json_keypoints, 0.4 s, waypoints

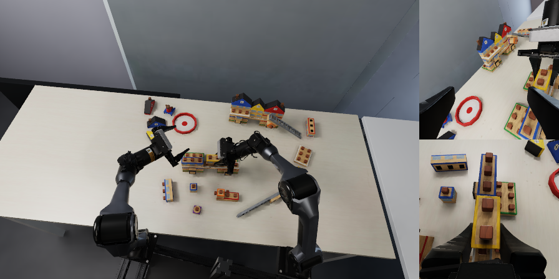R 354 34 103, -4 69 -72, 100 8 2, 31. L 358 191 236, 71 -64 -29, -70 -60 -39, 97. Camera -120 43 1056, 51 3 -86, 10 -99 3
{"right": {"points": [358.2, -48.8, 189.5, 328.1, 32.5, 102.7, 379.1, 36.4, 103.7]}, "left": {"points": [272.4, 268.3, 270.8, 316.7, 156.1, 213.6, 398.6, 226.3, 258.9]}}

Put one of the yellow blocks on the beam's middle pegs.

{"right": {"points": [357.8, -45.9, 180.7, 331.9, 36.9, 95.4, 371.8, 39.9, 95.6]}, "left": {"points": [272.4, 268.2, 271.0, 316.8, 156.0, 213.8, 398.6, 226.4, 259.2]}}
